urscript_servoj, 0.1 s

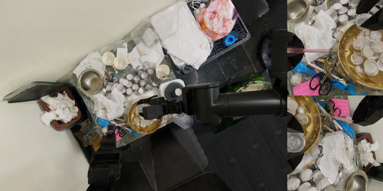R joints -28 -41 78 -108 -28 32 7, 284 23 98, 18 65 -74, 96 -27 0, 37. L joints 17 50 -43 -128 -77 32 -57, 265 183 127, 42 -6 -90, -80 45 -40, 7. Camera 331 -23 762, 1 1 -100, -44 -90 -1
servoj([-0.4936, -0.7149, 1.3559, -1.8784, -0.4816, 0.5570, 0.1248]) # right
rq_move(154) # right
servoj([0.2954, 0.8653, -0.7480, -2.2411, -1.3373, 0.5578, -0.9882]) # left
rq_move(236) # left

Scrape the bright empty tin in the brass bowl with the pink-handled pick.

servoj([-0.5478, -0.6952, 1.4436, -1.8254, -0.3879, 0.4945, 0.2478]) # right
rq_move(185) # right
servoj([0.2419, 0.8349, -0.8067, -2.2007, -1.4621, 0.4982, -0.9492]) # left
rq_move(255) # left
